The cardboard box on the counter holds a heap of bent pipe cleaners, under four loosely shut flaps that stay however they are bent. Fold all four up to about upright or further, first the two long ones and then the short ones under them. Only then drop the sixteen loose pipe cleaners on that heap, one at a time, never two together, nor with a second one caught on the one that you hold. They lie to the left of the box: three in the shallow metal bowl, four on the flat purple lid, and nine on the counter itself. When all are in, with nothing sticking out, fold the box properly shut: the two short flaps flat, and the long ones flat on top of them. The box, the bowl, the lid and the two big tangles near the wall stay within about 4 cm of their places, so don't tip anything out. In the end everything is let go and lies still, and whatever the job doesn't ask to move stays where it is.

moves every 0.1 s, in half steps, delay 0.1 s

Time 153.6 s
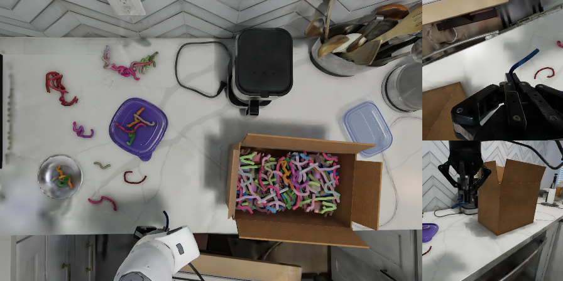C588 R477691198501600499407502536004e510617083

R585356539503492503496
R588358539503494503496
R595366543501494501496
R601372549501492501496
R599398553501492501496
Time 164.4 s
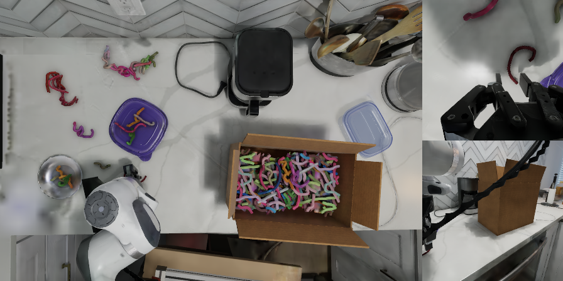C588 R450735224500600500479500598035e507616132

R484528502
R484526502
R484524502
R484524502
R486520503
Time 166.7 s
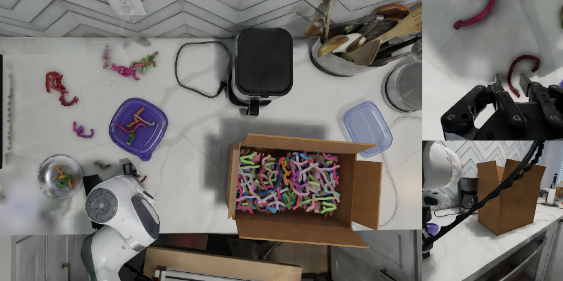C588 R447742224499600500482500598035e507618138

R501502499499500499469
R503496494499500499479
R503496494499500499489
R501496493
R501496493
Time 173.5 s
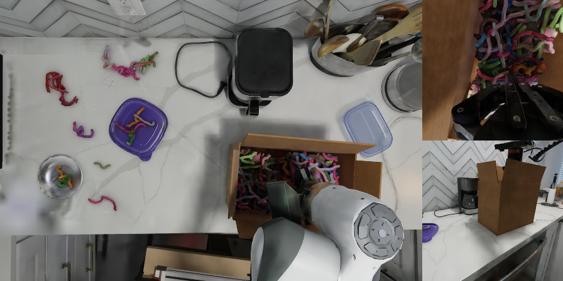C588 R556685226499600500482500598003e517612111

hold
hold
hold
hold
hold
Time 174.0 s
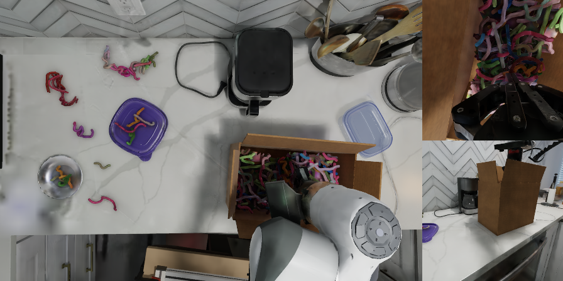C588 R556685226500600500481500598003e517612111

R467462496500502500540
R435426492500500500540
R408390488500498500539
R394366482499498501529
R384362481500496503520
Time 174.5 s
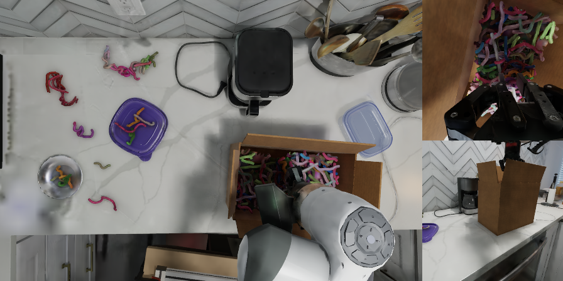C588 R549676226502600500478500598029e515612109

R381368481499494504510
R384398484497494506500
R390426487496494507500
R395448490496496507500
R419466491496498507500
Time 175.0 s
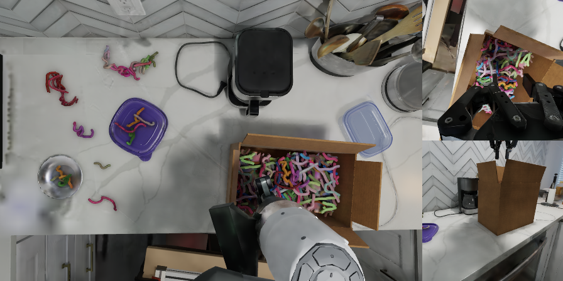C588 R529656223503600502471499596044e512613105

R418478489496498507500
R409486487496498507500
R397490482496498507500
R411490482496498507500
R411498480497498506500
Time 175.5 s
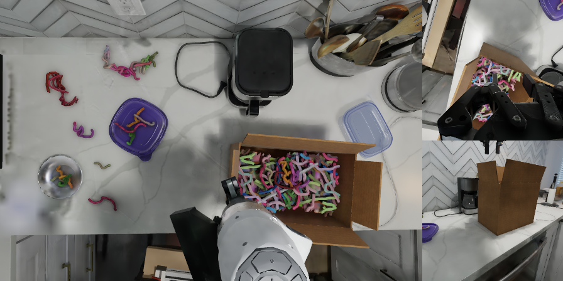C588 R515654223503600501466500594044e511613104

R409506478497498506500
R402516477496498507500
R418516478496500507500
R418524478497500506500
R415528481499498504500
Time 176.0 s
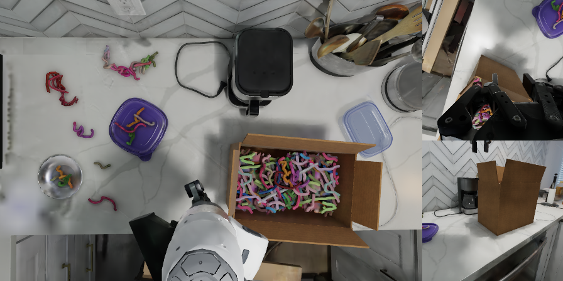C588 R500656221503600500462501592044e510613103

R407536481500498506500
R421530484
R422534482500500506500
R419536482500498506500
R411542482500498506500
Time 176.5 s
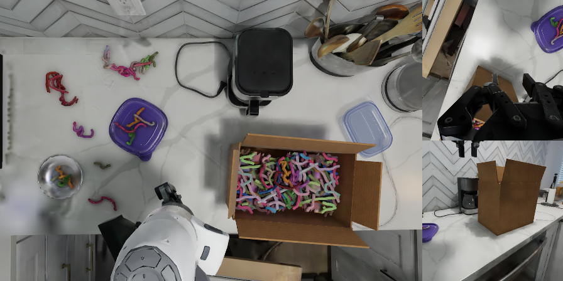C588 R487662219503600500457502590044e509613103

R423534484500498506500
R423538484500498506500
R422542485500498506500
R414550485499498507500
R426542486499500507500
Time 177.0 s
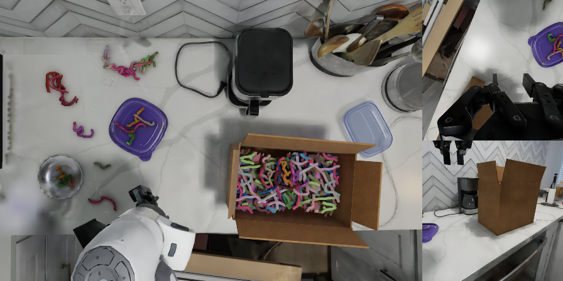C588 R474670217503600500452501588044e508613102

R425544488499500507500
R422548488499500507500
R415554487499498507500
R428546488497500506500
R426548486497500506500
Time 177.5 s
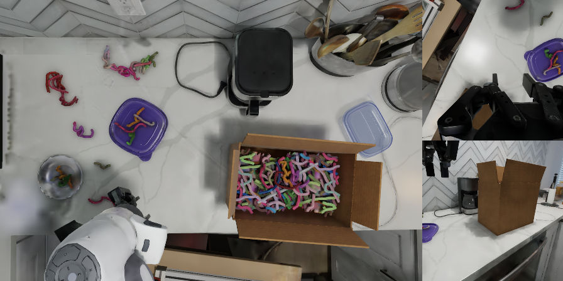C588 R462679216503600501448501586044e507613103

R425552488497498506500
R416558488497498506500
R429548489497500506500
R432552489497500506500
R431556491499498504500
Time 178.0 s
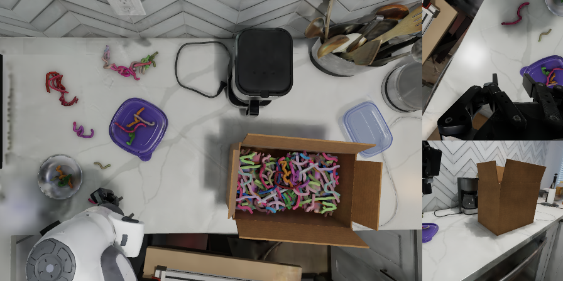C588 R451688214502600501445501583044e506613107

R426562489499498504500
R438552489
R439556491499498501500
R439560493
R432568492499498501500
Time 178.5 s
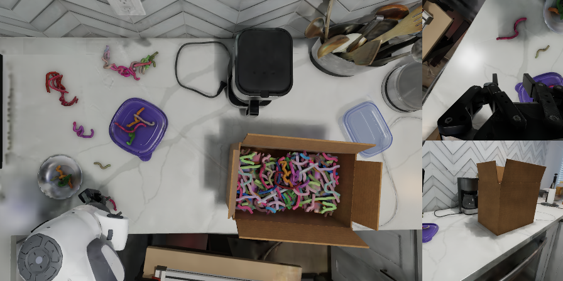C588 R439700213501600501441500581044e505613113

R442558493
R443562492499498501500
R445566493499498501500
R441576492499496501500
R449564492
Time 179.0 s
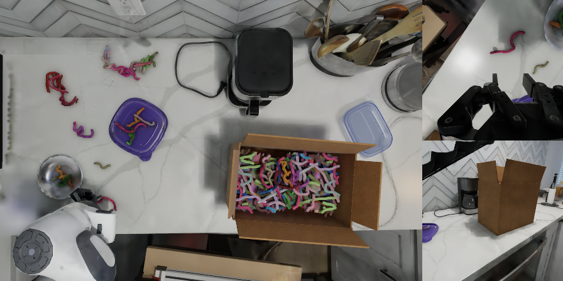C588 R431710212501600501437500578044e504614120

R452570492
R455574495499502501500
R455582495499500501500
R460572492
R467566493
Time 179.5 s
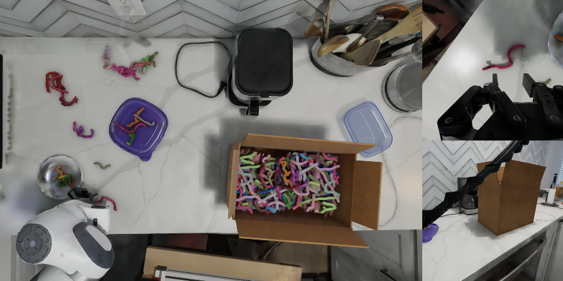C588 R423725211501600501433500575044e503616131

R476558496
R482552496499506501500
R484546496499506501500
R487538496500506500500
R490532496500506500500
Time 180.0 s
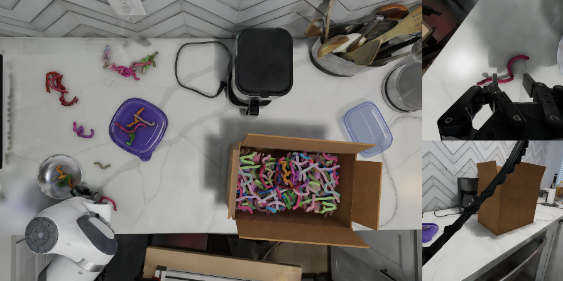C588 R421735211500600500433500574044e503619138

R490526496500508500500
R491524497500508500500
R493524499500508500500
R493524499500506500500
R494520497500506497500
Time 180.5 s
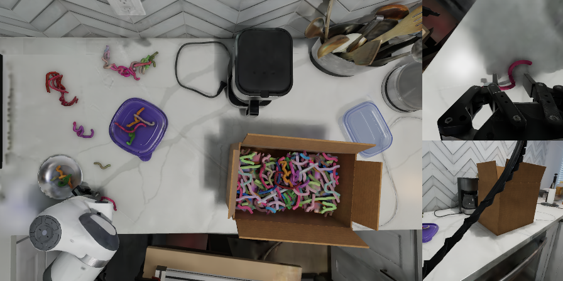C588 R420739211499600500433500574044e502620141

R496514499500506497500
R496510499501508499500
R494506500500508500500
R494504500500508500500
R494504500500506500500
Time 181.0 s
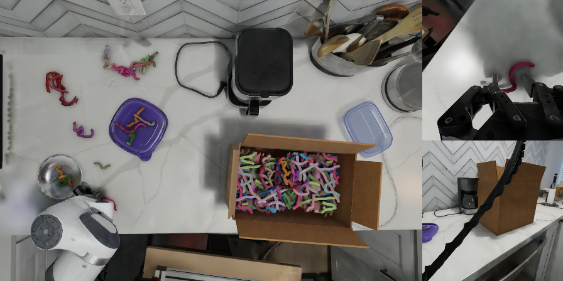C588 R420741211500600500433500574044e502620142

R494504500
R494502500
hold
hold
hold
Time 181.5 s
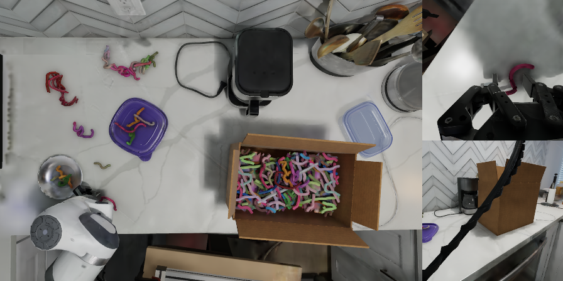C588 R419742210500600500435500576044e501620142

hold
R499498501500500500460
R499498501500500500460
R500500500500500500460
R501502499499500499469
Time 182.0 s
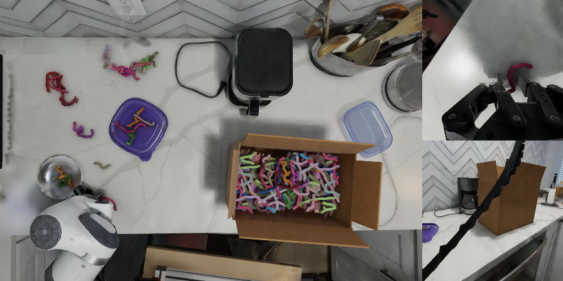C588 R419741211500600500435500576026e501620143

R501502499499500499479
R501502499499500499489
R503502497499500499493
R503502497499500499493
R503502497499500499494
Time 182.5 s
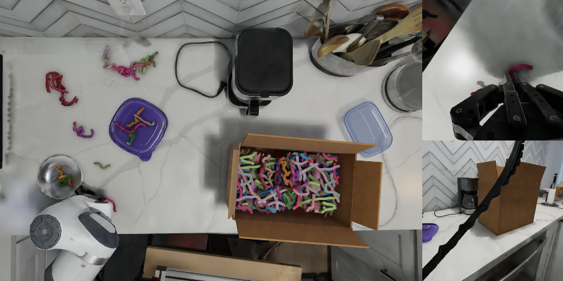C588 R419741211500600500435500576006e501620142

R503502497
R503502497
R503502497
R503502497
R517456497
R531410497
R552370498
R572344498
R590338494506496503494
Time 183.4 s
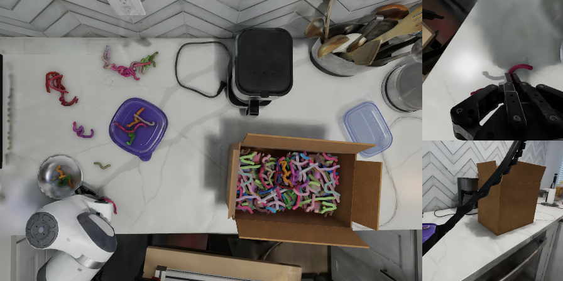C588 R422733211501600497436503577006e502618137

R602344491507496501494
R609354489507496501494
R613364488506494503494
R614372486506494503494
R616378488504494504494
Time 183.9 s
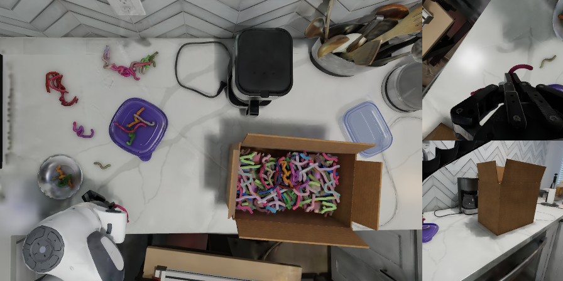C588 R437708211502600498437503577006e505613116

R614380486504496504494
R613382488504496504494
R612382489504494504494
R610382491503494506494
R610386493503494506494
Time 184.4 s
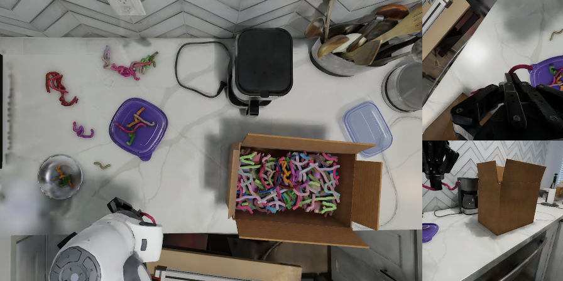C588 R462684210503600499437503578006e509614100

R612390495503494506494
R616396499503492506494
R620400500503492503494
R612416503504492501494
R600432506504492501494
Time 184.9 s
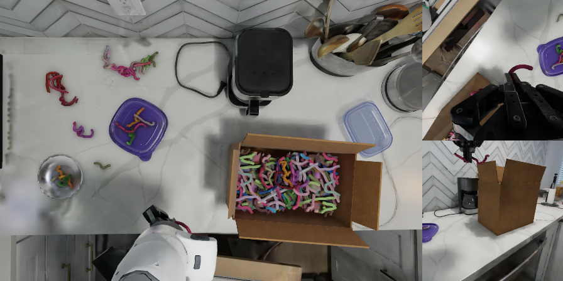C588 R483666210501600498437502578006e511614095

R589444506503492500494
R564458504503492500494
R565464505503492500494
R572468509503492500494
R585468511503492500494
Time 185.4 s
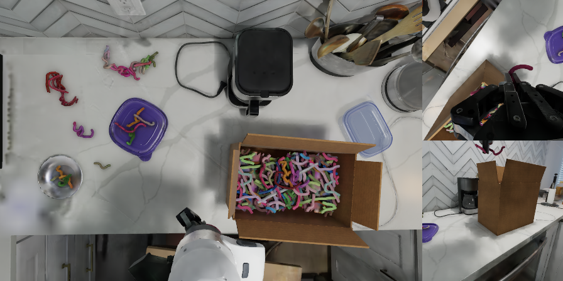C588 R501657210500600498437501578006e512614095

R571472511503492500494
R572480512504492501494
R576486514503492500494
R588490516503492500494
R571490514503492500494
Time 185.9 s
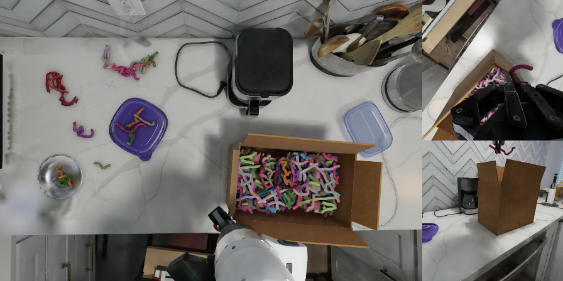C588 R516655212500600498437501578006e513614096

R571498516503492500494
R575504518503492500494
R585510519506492500494
R569506521506492500494
R569514523508492500494
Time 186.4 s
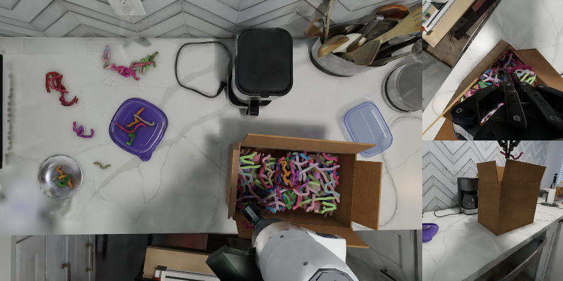C588 R530657213500600497437503578006e515613099

R572522526508492500494
R581532526508492500494
R568528522507492499494
R567536521507492499494
R567540521508492497494
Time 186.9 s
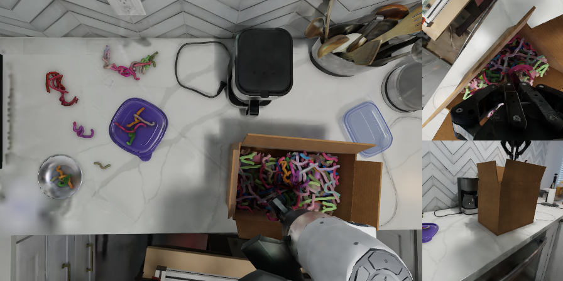C588 R543662215499600496438503578006e516613102

R575548521510492499494
R562538516508492500494
R562544516508492500494
R564548518508492497494
R567554518508492497494
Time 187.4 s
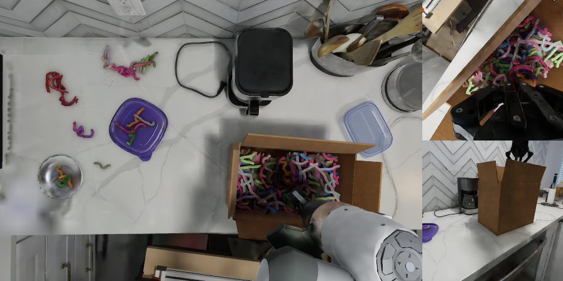C588 R554670217499600496437502578006e518612106

R558546515508492497494
R551542514507492499494
R543536511510492499494
R537530511510492499494
R533526510510492499495
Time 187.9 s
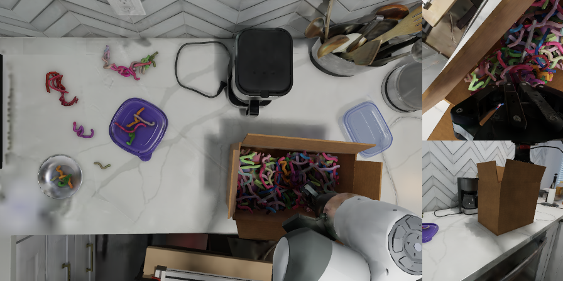C588 R563680219499600496437503578006e520612110

R528522508508492497495
R526516508508492497494
R523514508508494497494
R521512507510494499494
R521512507510494499495
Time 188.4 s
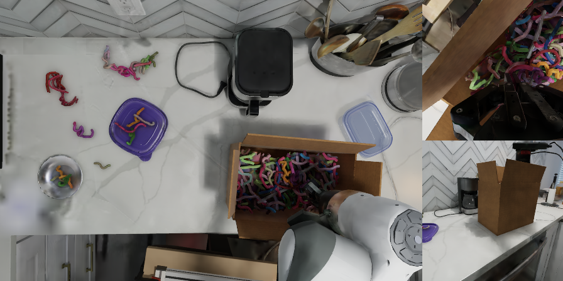C588 R568685220499600496437503578006e521612112

R523510505510492499495
R518506507510492499495
R516502507508492497495
R511500506508492497495
R510498507508494497495
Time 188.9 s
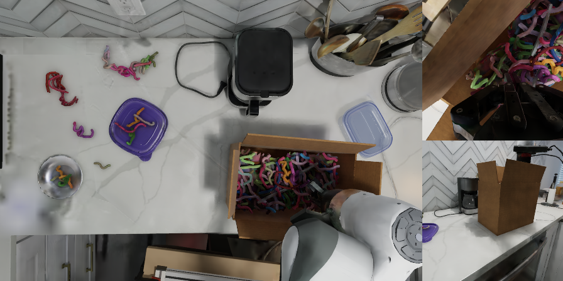C588 R569687220499600496437503578006e521612113

R509496506510494499495
R509496506510494499495
R506496503507494499495
R501496499506496500495
R494496497
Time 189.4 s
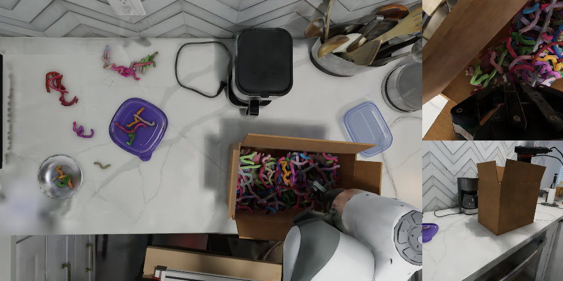C588 R571687221501600499435501576006e521612112

R491496497
R493496499
R494498500
hold
hold
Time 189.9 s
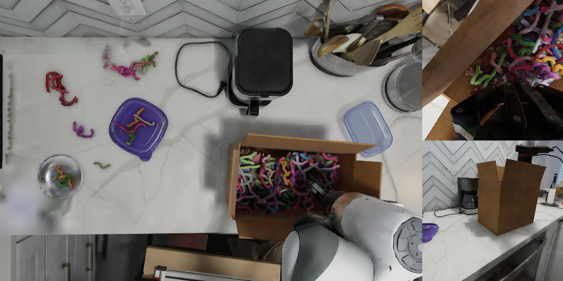C588 R571686221501600500435500576006e520612111

hold
hold
hold
R472466506500500500539
R444428509500500500539
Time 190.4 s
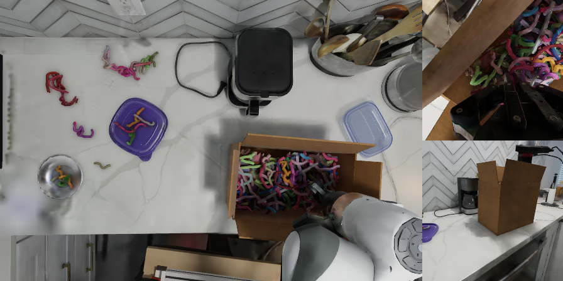C588 R570686221500600500435500576006e520612110

R414400511499492499537
R394382508497484500527
R381386507497476500517
R377394505496470501508
R388414505494470500500
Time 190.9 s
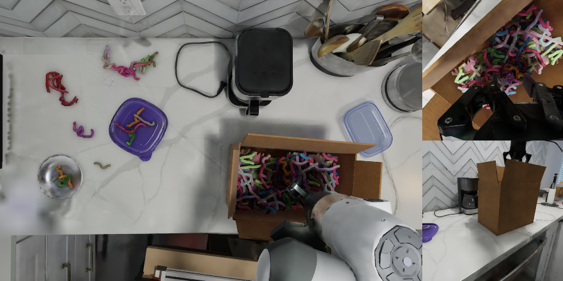C588 R554670223501600502426499568044e518612107

R402430505494470500500
R412442506494472500500
R441458503493480501500
R441462503493480501500
R434464505494478500500
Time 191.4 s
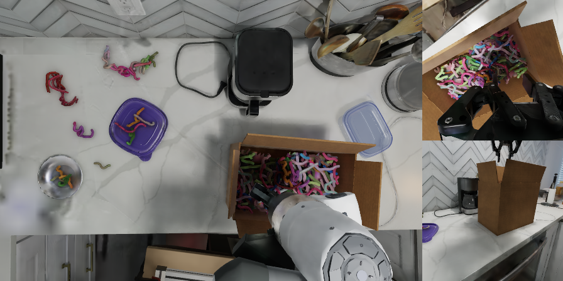C588 R535659225501600502416499554044e516612106

R421462509494474500500
R436470508494480500500
R434474508494480500500
R428480508493478501500
R417480511493474501500
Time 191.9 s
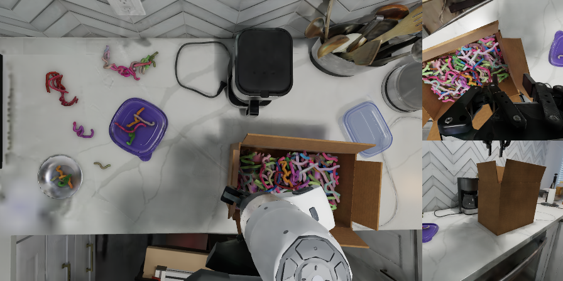C588 R522655226501600503409499541044e516612107

R435484509494480500500
R432492509494480500500
R428500508494478500500
R415504509494474500500
R435502509494480500500
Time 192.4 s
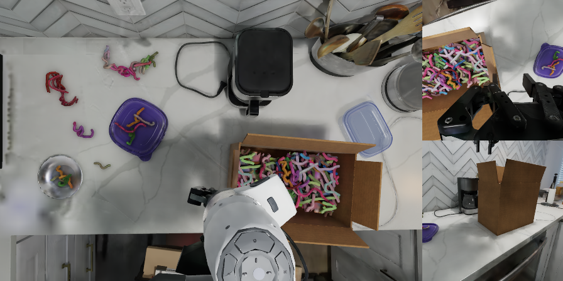C588 R508654227500600502404499527044e515612109

R435508512496480499500
R432516515497478500500
R420522516497476500500
R436518516497482500500
R436524516499480499500
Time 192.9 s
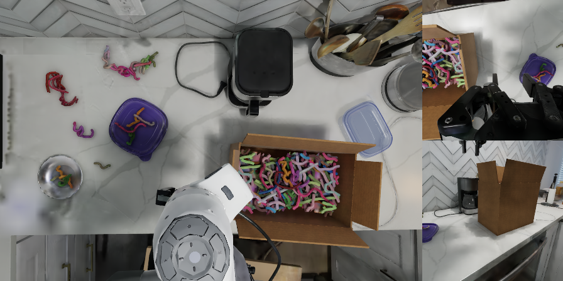C588 R496657228500600501401500514044e514612111

R434530516500478500500
R424536518500474500500
R441530512500480500500
R439536510499480499500
R436540510500478500500
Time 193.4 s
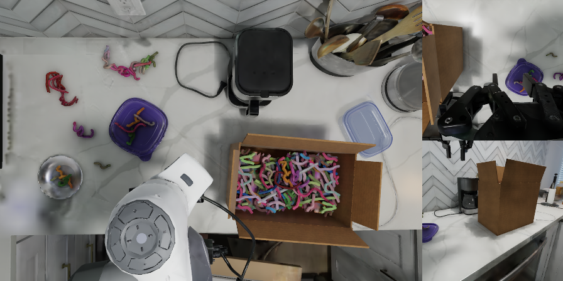C588 R481664230500600500400500499044e513613115

R427546512500476500500
R441536509500482500500
R439540510499480499500
R436542510499478499500
R428550513499474499500
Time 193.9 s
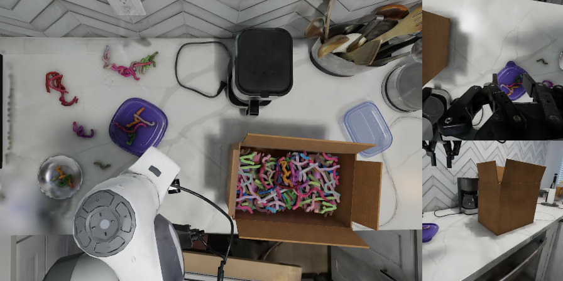C588 R471671231500600500401500487044e512613118

R445540510500480497500
R444542512500480497500
R444546512501478499500
R434552513503474497500
R451542510501480496500
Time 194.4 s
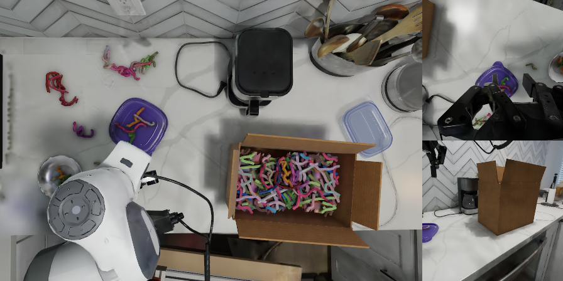C588 R457680232498600499404498472044e510614124

R449546512501478496500
R446550515503476494500
R438558515503474494500
R452546512503480494500
R451550513501478496500
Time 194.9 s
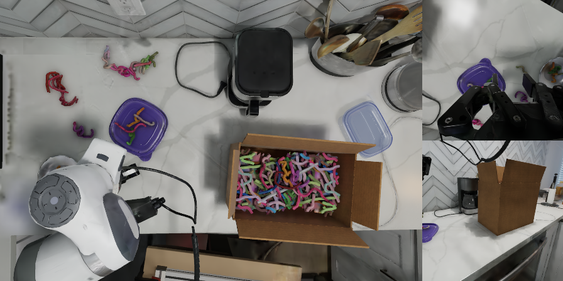C588 R446689233498600499409498458044e508615129

R449554515501476496500
R442562516503474494500
R453550516503480494500
R452554515503478494500
R451558516501476496500
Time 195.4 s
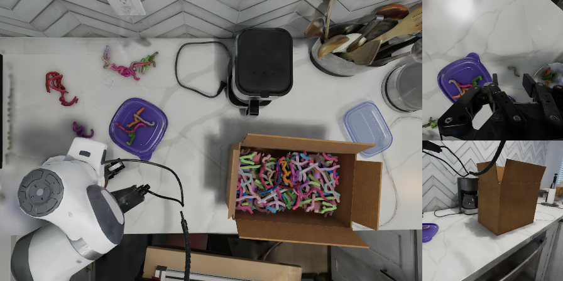C588 R436700234498600499416498446044e505617136

R444566517503472497500
R455552517503478497500
R455558517501478496500
R456562519503476494500
R451572519504474496500
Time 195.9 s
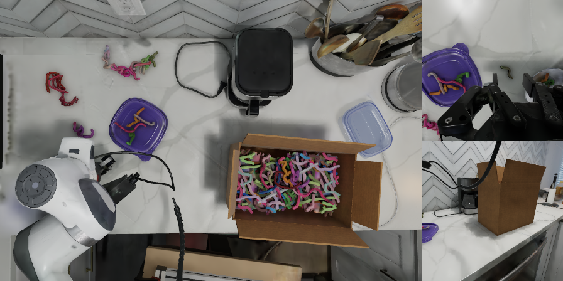C588 R429710234498600499423498436044e502620142

R458558517503480497500
R462564516503482497500
R466570517503482497500
R466576517504482496500
R470564513501486496500
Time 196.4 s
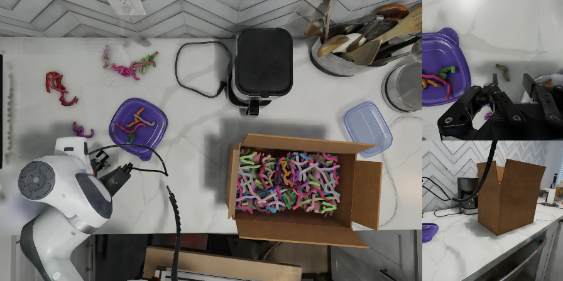C588 R422724235498600499433498426044e499624149

R477560512501490496500
R483552511503494497500
R486544511504496496500
R487540510504496496500
R490536507504498496500
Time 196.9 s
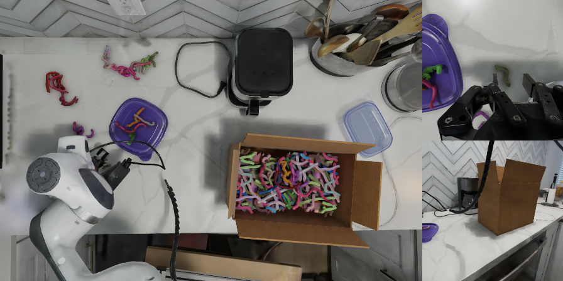C588 R419734236498600498436497423044e497628154

R493530507504498496500
R496526507503498494500
R497526506503500494500
R497524506504500493500
R494526506506500494500
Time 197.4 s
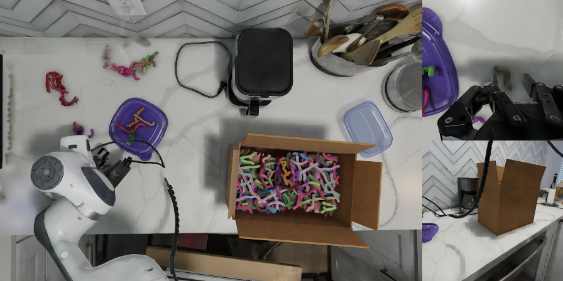C588 R418739236498600498437497423044e497629156

R496520507506500494500
R497514506506502494500
R500510506506502494500
R500506506504502493500
R501506504504502493500
